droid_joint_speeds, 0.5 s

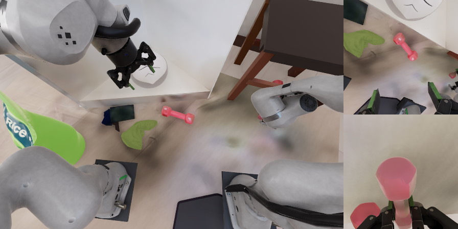R joints -47 45 26 -143 23 209 140, 468 -491 30, 38 -9 -92, 22 98 0, 27. L joints -26 -37 6 -151 -7 120 -61, 345 146 418, 4 -20 -98, 70 -69 17, 87. Camera 63 7 824, 36 6 -93, 9 -100 -3

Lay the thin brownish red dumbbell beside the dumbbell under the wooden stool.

[0.04, 0.04, -0.03, 0.06, 0.01, 0.01, 0.01, 1.00, 0.00, 0.00, 0.00, 0.00, 0.00, 0.00, 0.00, 0.02]
